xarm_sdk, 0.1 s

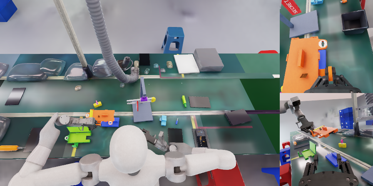R 251 -44 177, 47 86 19, 88 -45 -14, 46. L 309 254 214, 15 -68 -72, -98 2 -22, 8. Camera -97 -16 1244, 55 -3 -84, -4 -100 2
right.set_servo_cartesian([250.9, -44.1, 176.6, -37.0, -76.2, -80.8])
right.set_gripper_position(552)
left.set_servo_cartesian([308.6, 254.2, 213.8, -163.0, -41.6, -102.5])
left.set_gripper_position(97)

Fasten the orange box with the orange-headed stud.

right.set_servo_cartesian([217.6, -83.5, 155.3, -48.8, -70.9, -77.4])
right.set_gripper_position(554)
left.set_servo_cartesian([307.8, 267.1, 222.5, -166.0, -38.8, -100.7])
left.set_gripper_position(0)
